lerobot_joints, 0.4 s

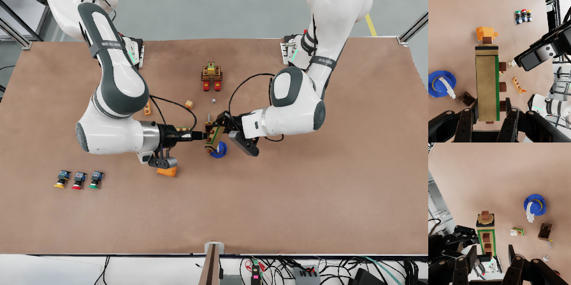R joints 38 35 -17 -79 61 104 10, 577 -38 293, -26 70 -67, -22 -71 -66, 54. L joints -36 26 4 -95 -57 119 22, 532 30 265, -22 -71 -68, -28 -62 73, 43. Camera 826 28 928, -33 -2 -94, 0 100 -2
{"right_j1.pos": 37.9, "right_j2.pos": 34.5, "right_j3.pos": -16.9, "right_j4.pos": -79.2, "right_j5.pos": 61.2, "right_j6.pos": 104.5, "right_j7.pos": 10.2, "right_grip.pos": 60, "left_j1.pos": -35.6, "left_j2.pos": 26.3, "left_j3.pos": 4.5, "left_j4.pos": -95.0, "left_j5.pos": -56.7, "left_j6.pos": 119.2, "left_j7.pos": 22.4, "left_grip.pos": 48}

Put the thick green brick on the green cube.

{"right_j1.pos": 37.9, "right_j2.pos": 34.5, "right_j3.pos": -16.9, "right_j4.pos": -79.2, "right_j5.pos": 61.2, "right_j6.pos": 104.5, "right_j7.pos": 10.2, "right_grip.pos": 60, "left_j1.pos": -34.1, "left_j2.pos": 28.8, "left_j3.pos": 3.1, "left_j4.pos": -93.3, "left_j5.pos": -58.4, "left_j6.pos": 119.5, "left_j7.pos": 23.7, "left_grip.pos": 3}
